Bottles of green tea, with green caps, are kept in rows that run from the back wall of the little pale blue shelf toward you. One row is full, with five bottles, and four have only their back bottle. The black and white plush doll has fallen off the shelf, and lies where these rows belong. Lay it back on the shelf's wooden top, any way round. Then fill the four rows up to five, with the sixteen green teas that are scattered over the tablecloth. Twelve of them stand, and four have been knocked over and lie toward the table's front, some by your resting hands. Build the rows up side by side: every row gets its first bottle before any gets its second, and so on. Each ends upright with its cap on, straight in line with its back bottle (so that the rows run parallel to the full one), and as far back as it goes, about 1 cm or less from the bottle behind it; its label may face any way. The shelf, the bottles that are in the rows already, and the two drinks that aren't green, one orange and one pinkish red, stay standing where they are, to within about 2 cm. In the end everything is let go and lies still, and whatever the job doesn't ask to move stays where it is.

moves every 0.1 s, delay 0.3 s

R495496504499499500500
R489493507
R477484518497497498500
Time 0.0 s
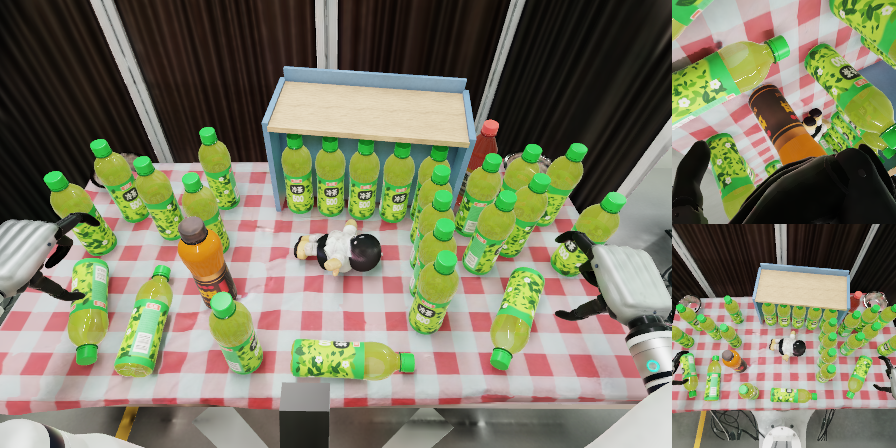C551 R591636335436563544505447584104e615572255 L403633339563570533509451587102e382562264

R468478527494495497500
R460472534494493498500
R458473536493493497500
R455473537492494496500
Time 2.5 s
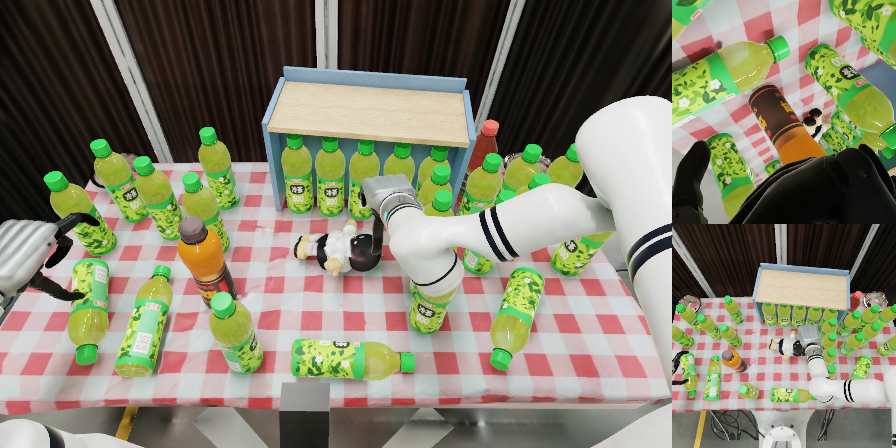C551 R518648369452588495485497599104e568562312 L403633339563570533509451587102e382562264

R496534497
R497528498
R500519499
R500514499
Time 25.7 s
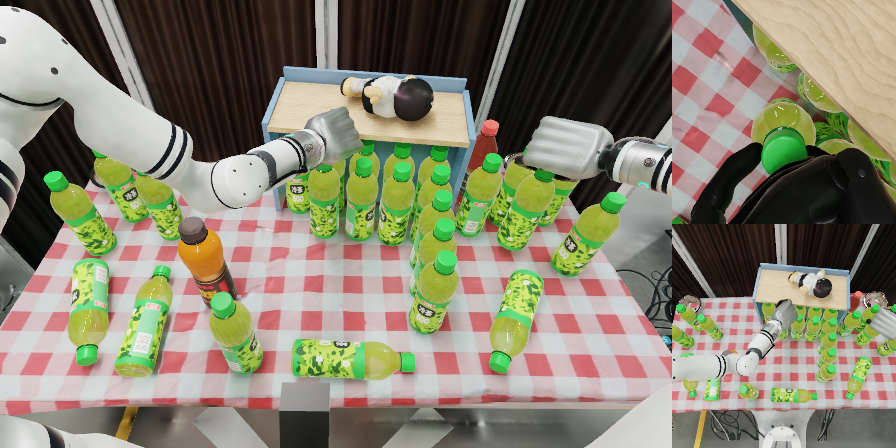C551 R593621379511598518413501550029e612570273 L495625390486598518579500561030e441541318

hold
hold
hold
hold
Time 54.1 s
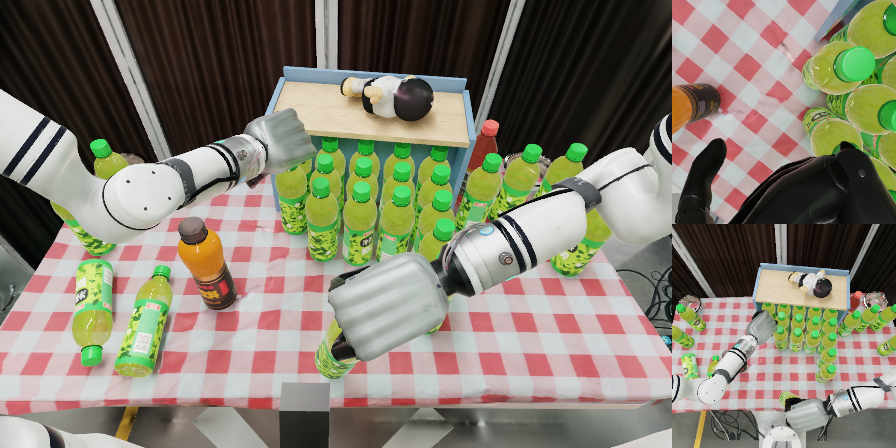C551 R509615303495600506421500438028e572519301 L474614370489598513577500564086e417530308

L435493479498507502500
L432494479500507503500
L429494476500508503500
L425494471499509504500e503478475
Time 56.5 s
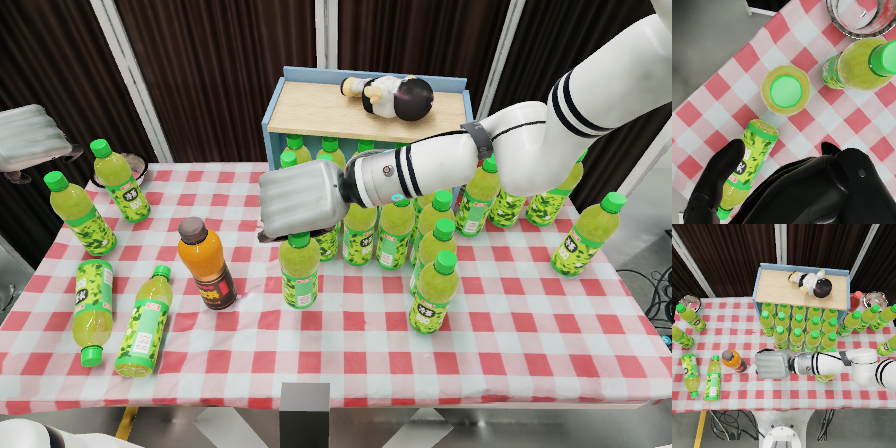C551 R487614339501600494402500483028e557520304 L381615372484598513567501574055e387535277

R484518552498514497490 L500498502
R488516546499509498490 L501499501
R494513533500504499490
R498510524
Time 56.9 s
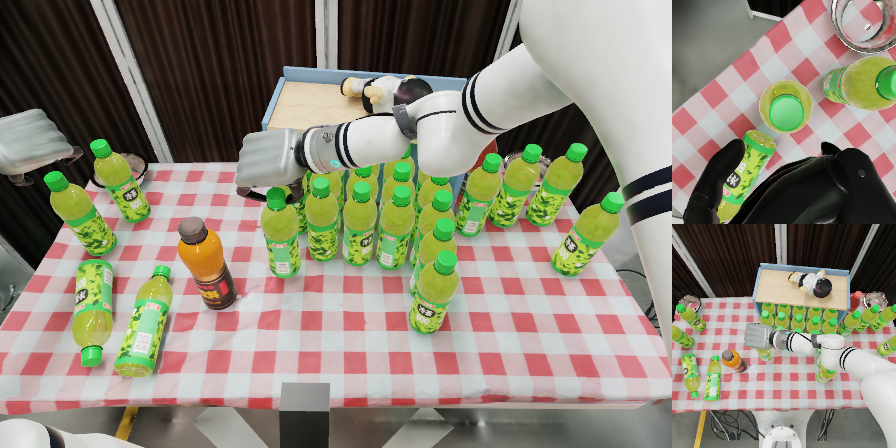C551 R477620361500599486401502511028e546529308 L378618374483598514565500576055e386539278

R500505512
R501501505
R501500502
R501500503
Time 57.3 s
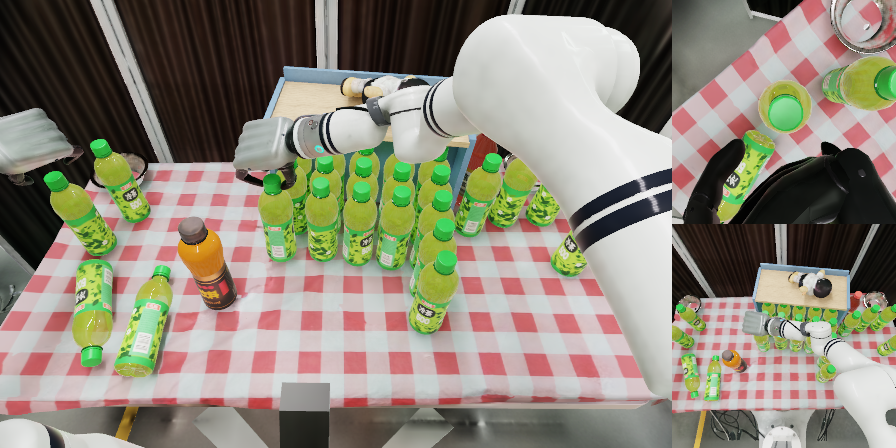C551 R474625373500599485401503517028e539538311 L379618374483598514565500576055e386539278

R501499503
R501499503
R501500502
hold
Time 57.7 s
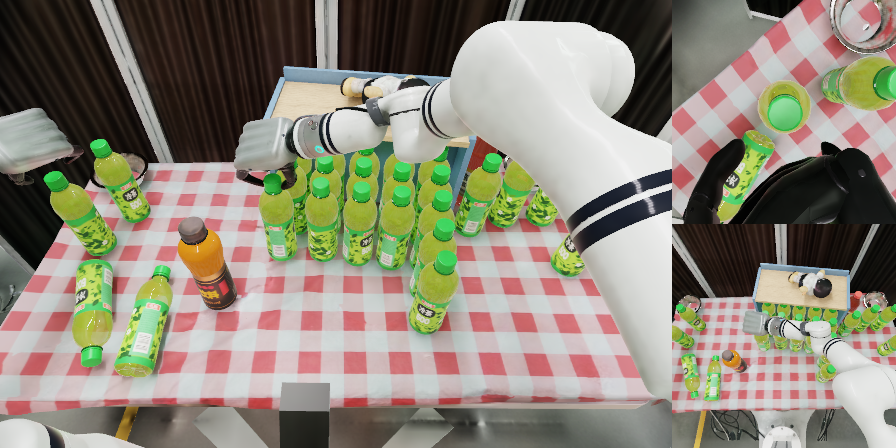C551 R474625373500599485401503517028e539539311 L379618374483598515565500576055e386539278

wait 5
R500501501 L497503503
R501502503 L494506506
R503504505 L491513507
R505506506501500499490 L490519508499500501500
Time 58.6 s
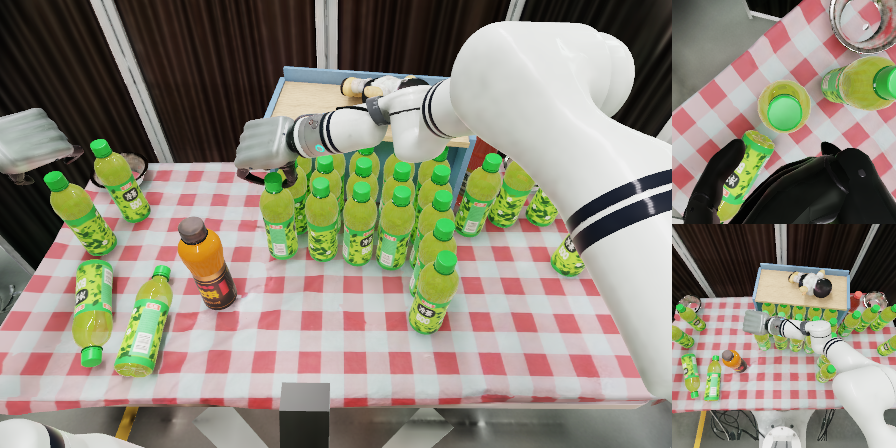C551 R474625374500599485402503517028e539539311 L379618375484598515565499576055e386540279

R505508506 L494521505
R504509505 L498519503
R503508503 L499515501
R501506501 L500512500
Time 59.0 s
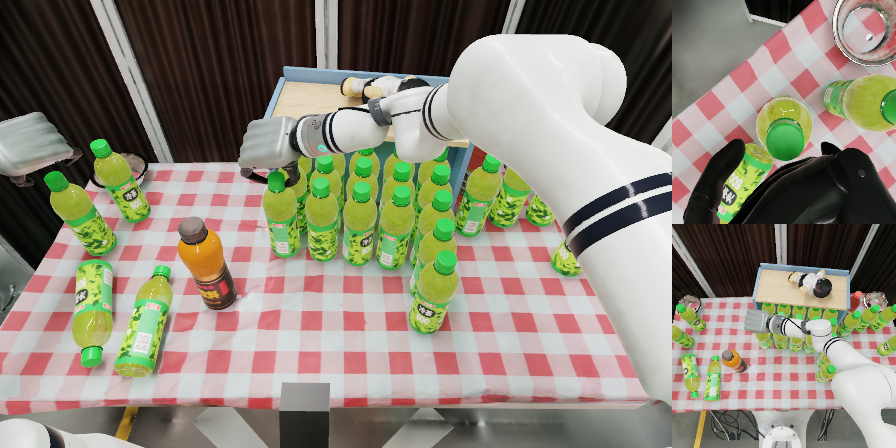C551 R476627376501599486402503517028e539542311 L375623378483597515564500577055e387546282

R500503500500500500529 L500506499500500500460
R500501500500500500529 L500502499500500500460
R500501500500500500517 L499501499500500500476
R501502499500500500505 L499500499500499500476
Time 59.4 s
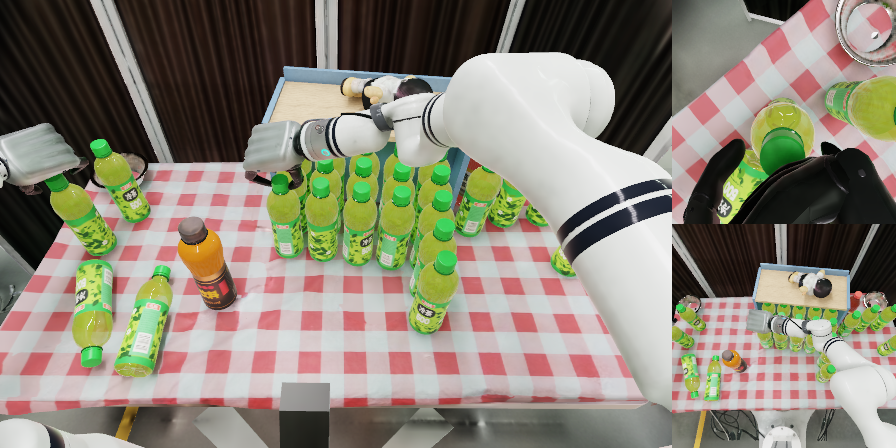C551 R477629377501599486402504518029e539545312 L374628379483597515564500576042e387551283

R501503498 L499500499500499500476
R502503498
R501502499
R501495500
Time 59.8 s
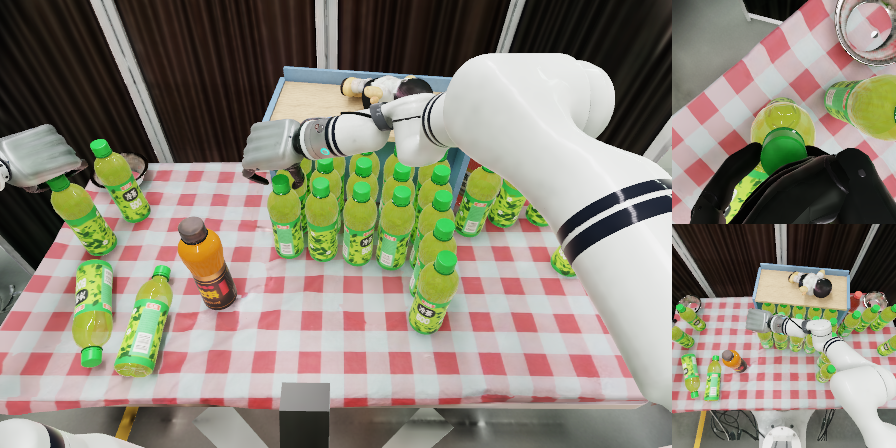C551 R476629378500599487402503517045e540545312 L375628378483597515564499577030e387552283

R502487500
R509473504501501499500 L499496500
R517464506502502499500 L499492500
R535465509504505499500 L499484501
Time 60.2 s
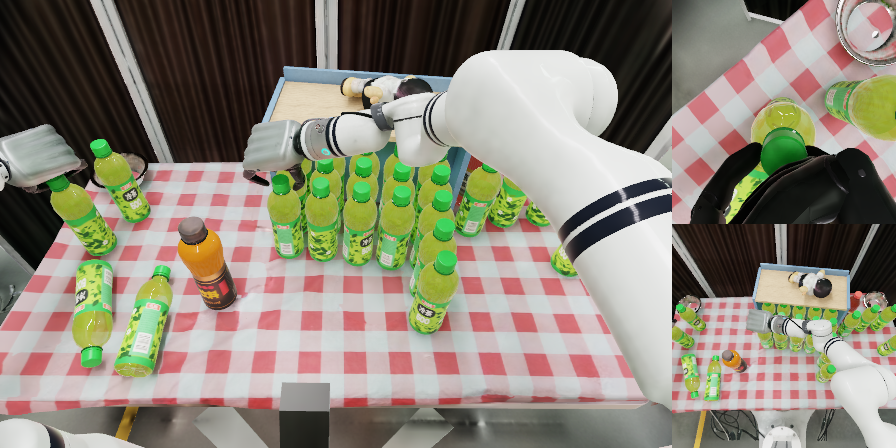C551 R477628377500599486402503518045e540543312 L375628378483597515564499577030e387551283

R549471508504506498500 L499476502
R557479507503509498500 L499476503
R559483507505509498500 L499480504
R560489506504510499500 L500488504
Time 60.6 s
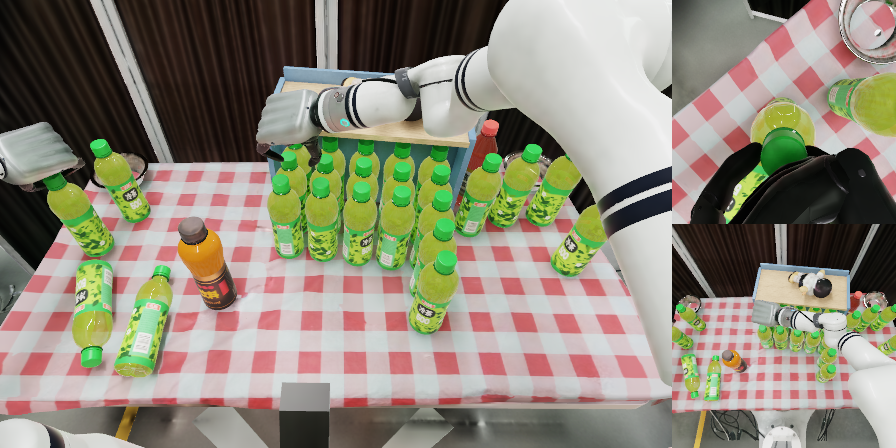C551 R487615380502599490403504522045e546531309 L374626377483598513564501577030e387548282

R560490507504510499500 L501492504
R560491508505510499500 L502494504
R561493509505510499500 L502494504
R560495509504510499500 L502494504
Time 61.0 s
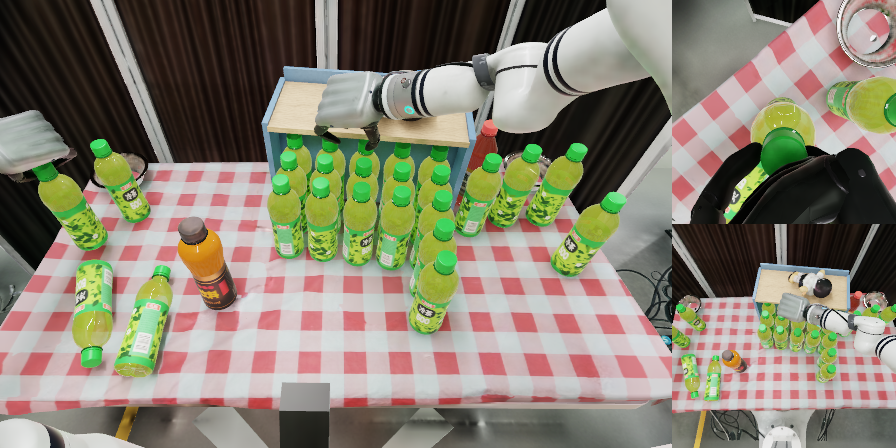C551 R511609383504600497406505534045e559522306 L374621377483598513564501577030e387544282

R560495511505510498500 L501494504
R560496511505510498500 L501496503
R561497510505510498500 L501497502
R562499510505510498500 L501498501
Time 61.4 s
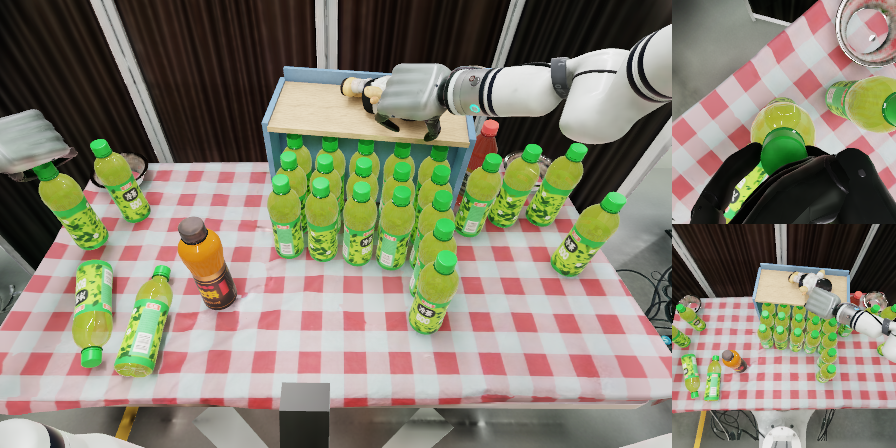C551 R536606387507600504412504547045e570520302 L374621377483598513564501577030e387544282

R561501510505510499500
R560509511505509498500
R558516512505508498500
R549525510503507498500
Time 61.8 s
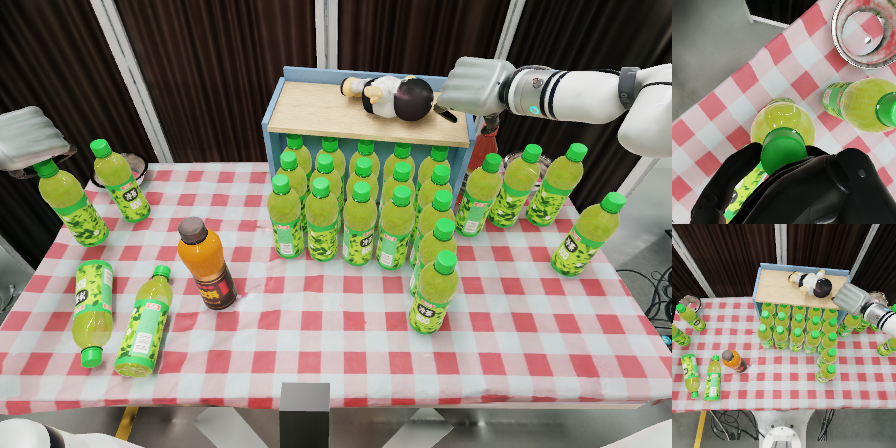C551 R561605392511599510420503559045e578522300 L374620378483598514564500577030e387544282

R543528510503506499500
R527523507502503500500
R515516504501502500500
R504507503
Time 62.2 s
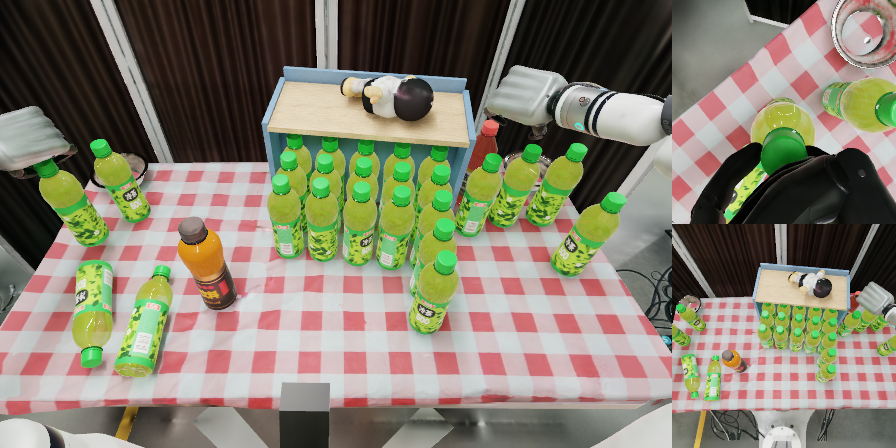C551 R584612397515598514427501568045e585531302 L374620378483598514564500577030e387544282

R501503501
hold
hold
hold
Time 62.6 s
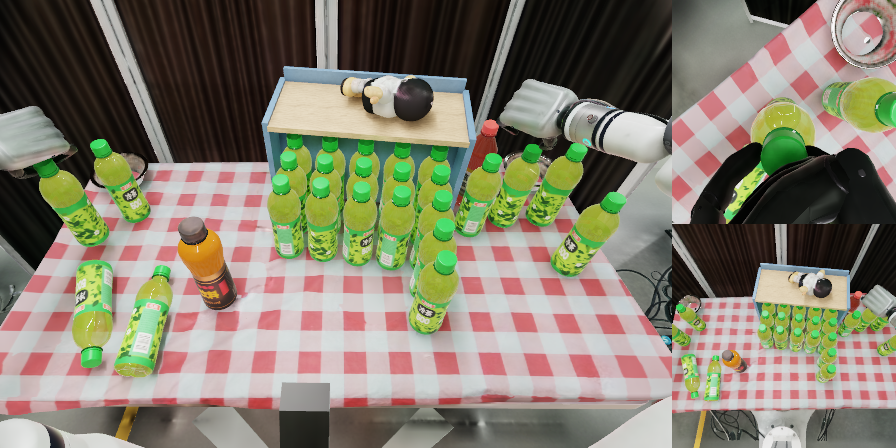C551 R590617398516598515429500570045e587539303 L374620378483597514564500577030e387544282

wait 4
R503503501 L507498499500502500490
R507505503 L514496498500503500490
R513513504 L532495496500506500490
R516519504 L545495494500508500490
R512521502 L556496493499511500490
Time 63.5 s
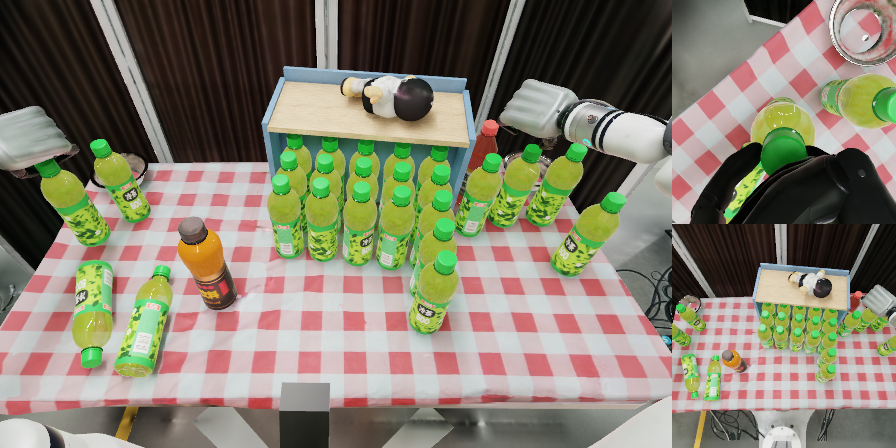C551 R591618399515598516429500570045e587541303 L376619378483597515565500576030e387542281

R506519501 L558496493499512500490
R502514500 L561497496500514500490
R502512499 L563498498500515499490
R501505500500500499460 L564499498500516500490
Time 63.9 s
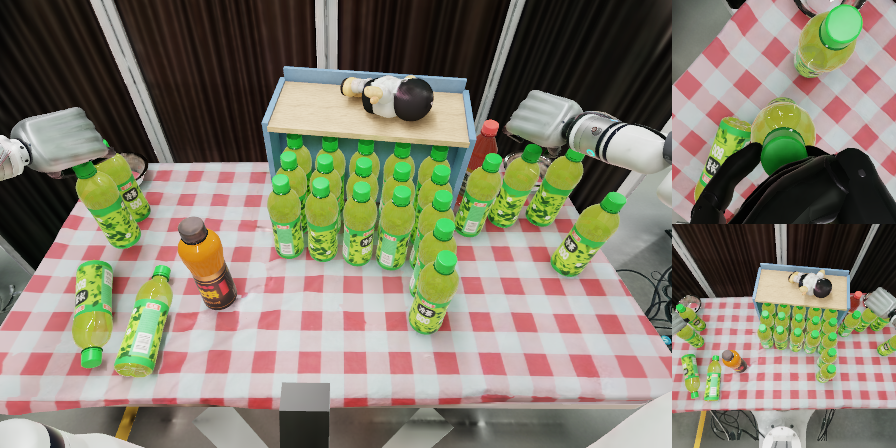C551 R596625400515598516429500570045e589550304 L396618375485597516575501566030e388537280

R500502500500500499460 L564500499500517500490
R500500500500501500476 L565500497500517500490
R500500500500501500476 L566502493500518500490
R500496500500500500476 L563503484500518500490
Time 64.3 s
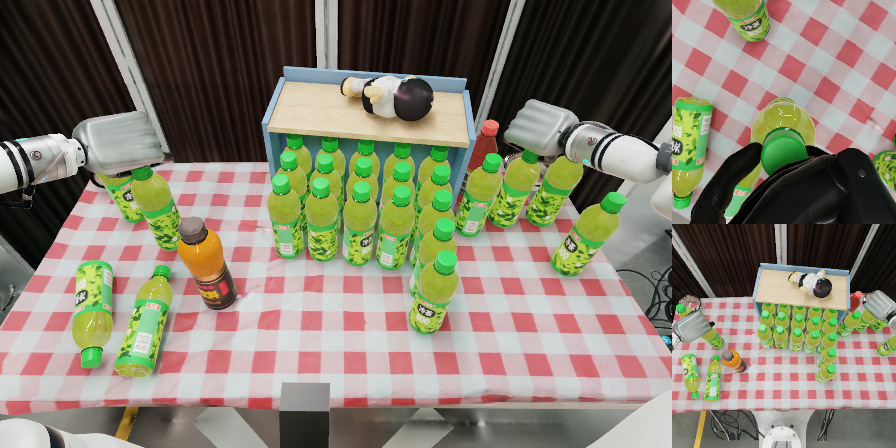C551 R596628400516597516429500570029e589554304 L422617374489597519587500549030e390535284

R500492500 L561503477500518500490
R500483501 L558504469499518500490
R500474502 L554504465499518500490
R501474504 L554505466499518500490
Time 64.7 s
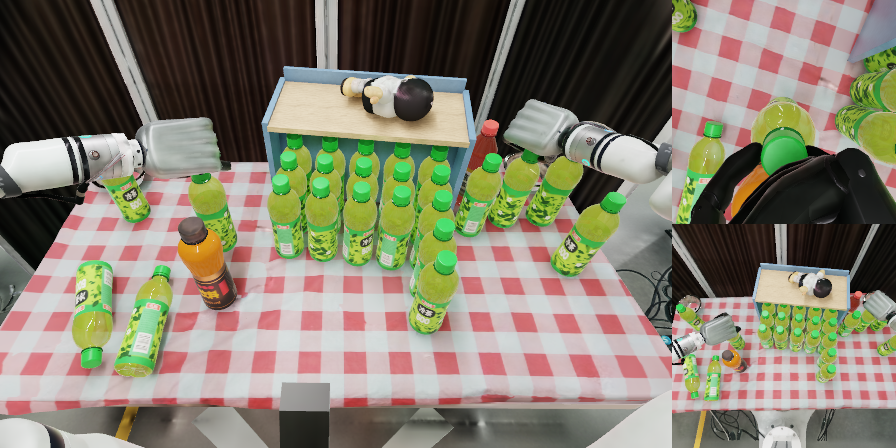C551 R596628400516598515429501571029e589552304 L447616371494597522597500526030e394535291

R501480503 L557505469500517500490
R501489502 L561505477500517500490
R501492503 L564505483499517500490e530506530
R501494503 L565506490500516500490e537508533
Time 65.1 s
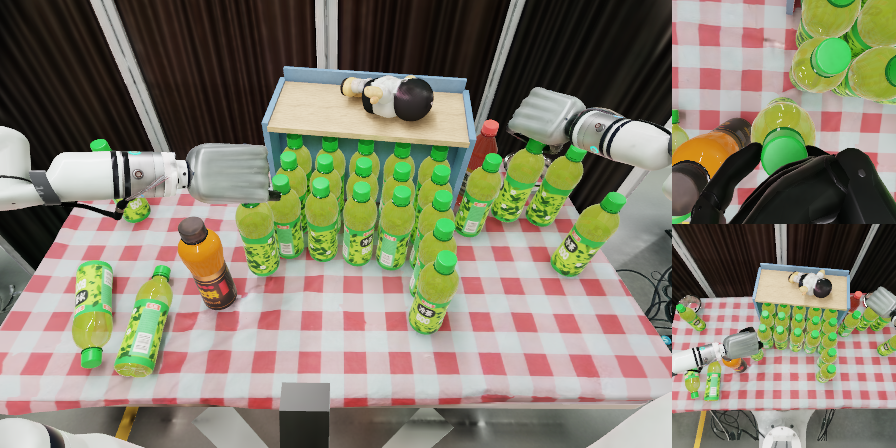C551 R596622400516598515429501571029e589547303 L470617358500597523600500501030e398535296

R501494503 L565508492500515500490
R500494503 L565509494500514500490
R500494503 L565510494500514500490
R500495502 L557510495500511500490
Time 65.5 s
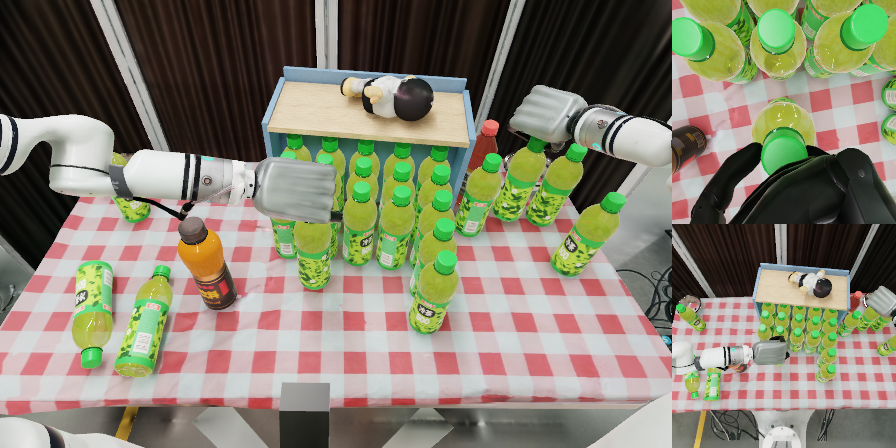C551 R596621399516598515429501571029e589546303 L495619353505597522598500479030e410538307

R500497501 L549510495500509500490
L533510496499505501490
L522509497
L510507498
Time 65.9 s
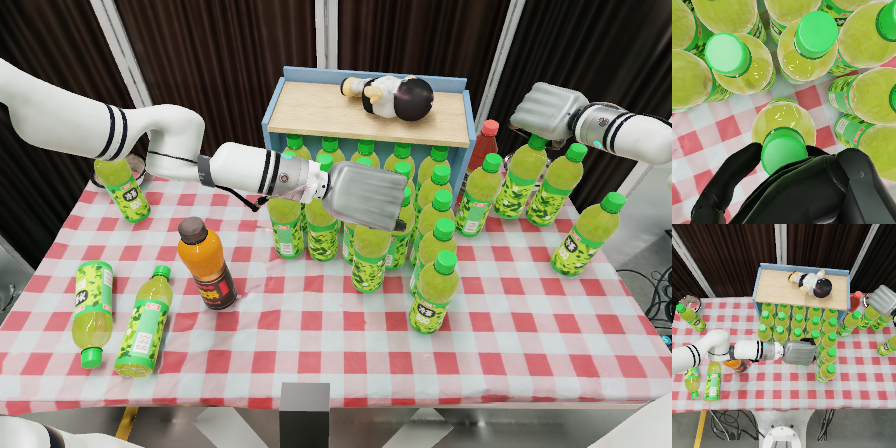C551 R596620400516597515429501571029e589545303 L519622353509597522594500465030e427544316

L503504499
L500502498
L500502498
L500502498
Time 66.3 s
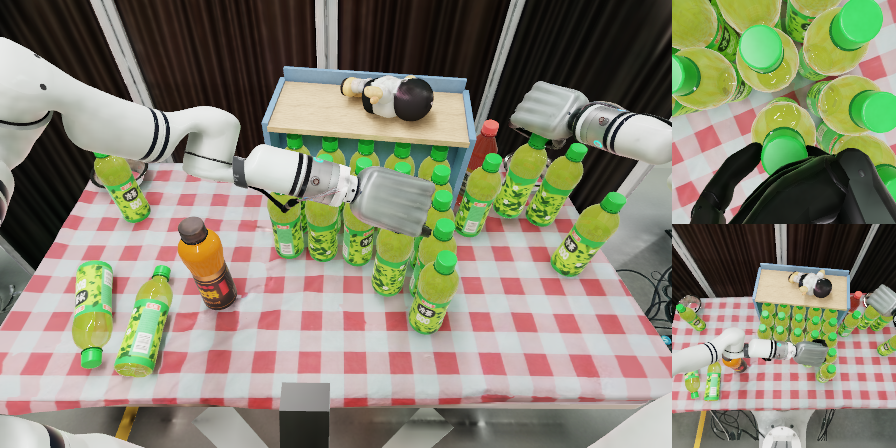C551 R596620400516597516429500571029e589545303 L527624353509597521592500462030e434547318

L499502499
L499502499
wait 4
R500493498 L501502502
R500487496500499500490 L502503504
R501470490500496500490 L503506505501500499490
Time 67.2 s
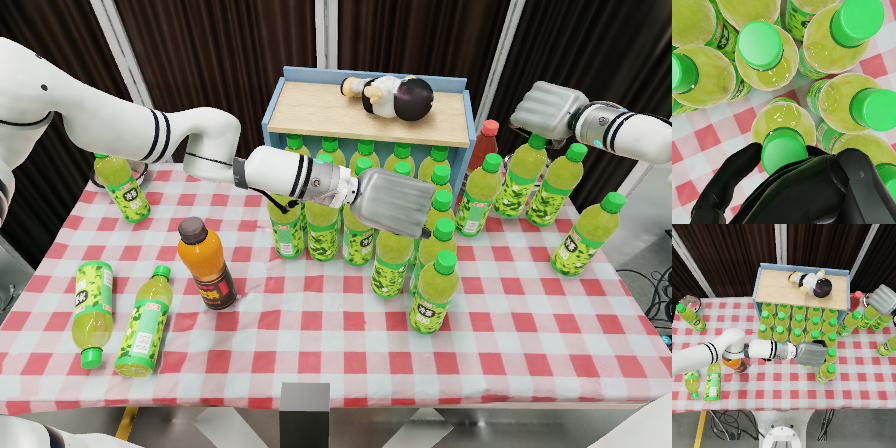C551 R596619400516597516429500571029e589544303 L527625352508597521592500462030e435547318

R503458482500494500490 L504508506
R502447479501493499490 L502508504
R500444476500493499490 L501506502
R491445474500492499490 L501503500500500499528
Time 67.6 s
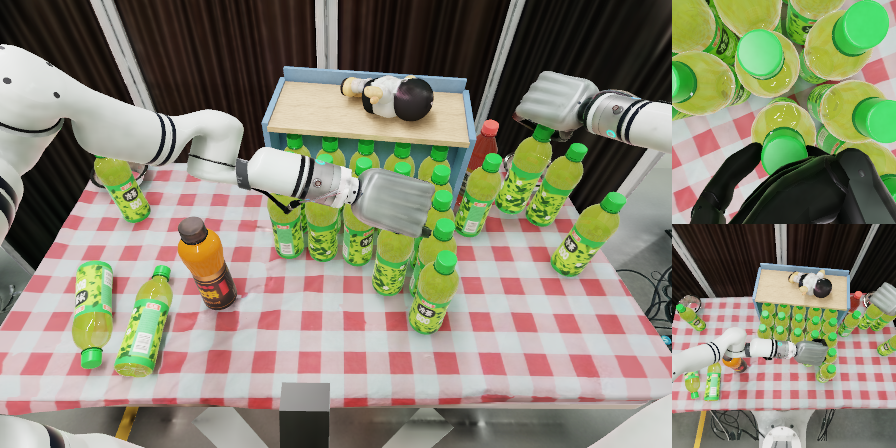C551 R596611397515598516427500568029e589537301 L528627355509597521592500462030e436549318

R486447474500492499490 L501501500500500499528
R472455474500492500490 L499493501500500500518
R462462475501492499490 L495488501500500501506
R451473478500492500490 L481477507500496501500
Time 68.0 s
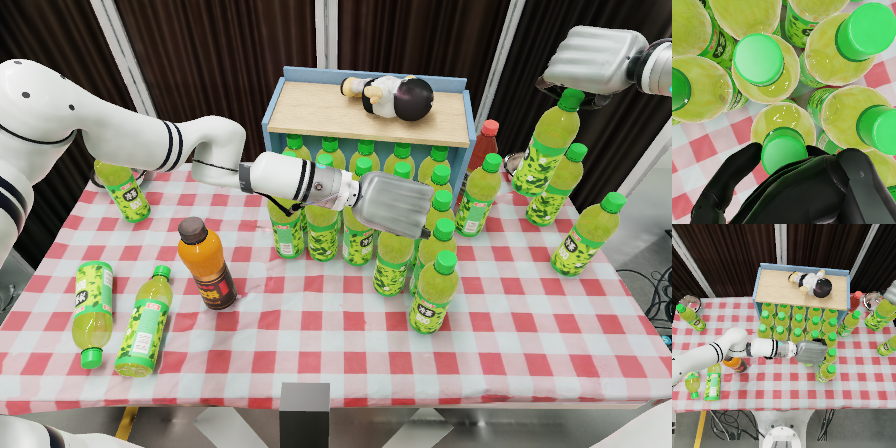C551 R593588387513598518420500560029e589521292 L528628355510597521592499462037e436551318

R448479481500493499490 L467470512500492501500
R445485484499493499490 L451473520500487501500
R444488487499493500490 L442481522500484501500
R442491488500493500490 L437491523500482501500
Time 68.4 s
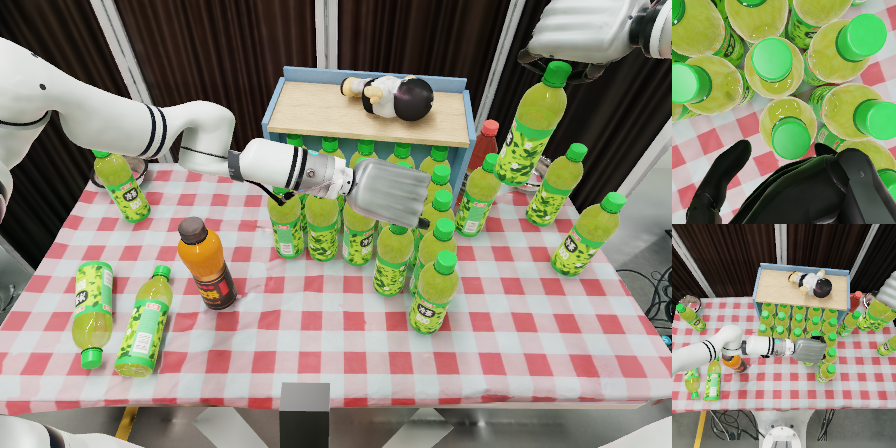C551 R575574378511597520413499549029e584507282 L524621356510597521593498464046e432546317

R441493488500493500490 L437495522500481501500
R441497487500494500490 L436500521499480501500
R442500486500494499490 L436502521499480501500
R443506481499495500490 L436505520499479501500
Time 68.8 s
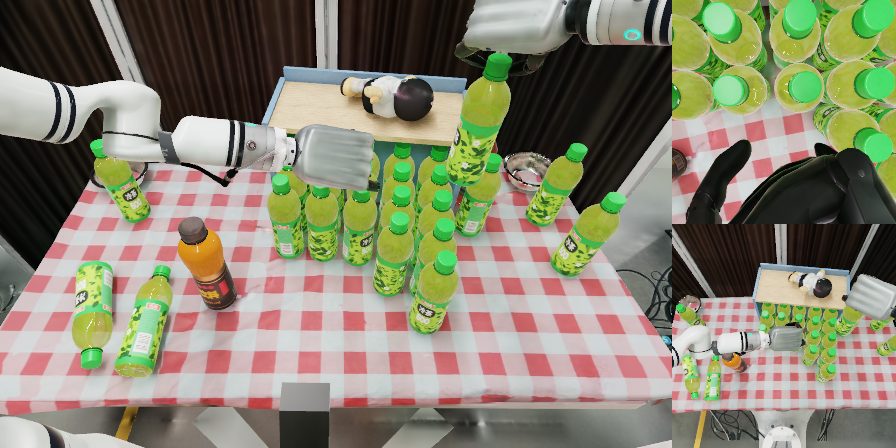C551 R551569372509597521408500540029e580501275 L502613364505597523599498485046e416537310

R444510478499495500490 L437506519499479501500
R447521474498496500490 L436507519499478501500
R450529474499497500490 L436506519499478501500
R461544475497498501490e488509528 L437505517498478500500e484503482
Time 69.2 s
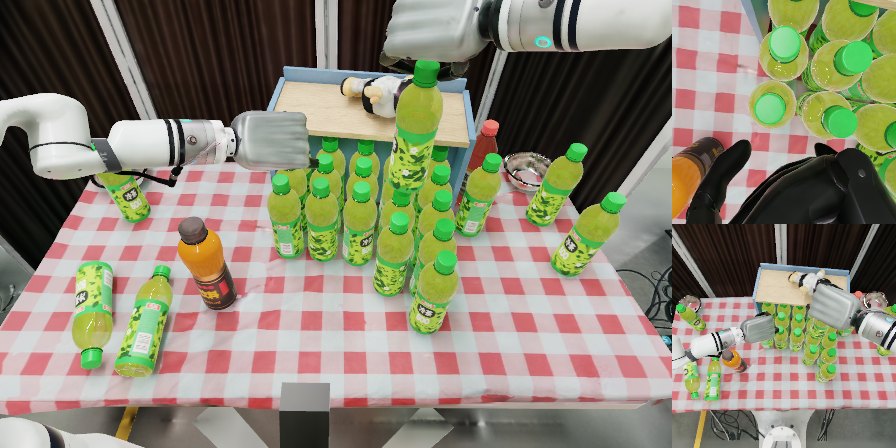C551 R527569365507597523405500532029e577499274 L477613373499597524599498513046e403536301

R469554478496498502490e482515538 L438504517498478500500e486503484
R484562485495498502490 L439504517498479500500
R492564491497498501490 L438504517498479500500
R502565498498498500490 L438507516498480500500
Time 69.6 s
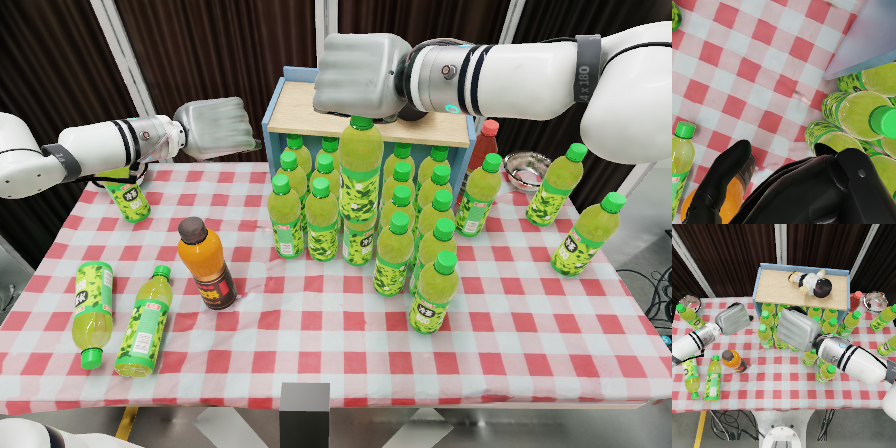C551 R509581356507597525403501526029e572501281 L452613381491597522590499543046e395538293

R505565498497498501490 L440509515498480499500
R507555501 L441513515498482499500
R507547501 L443515515498483498500
R505532501 L445516514498486501500
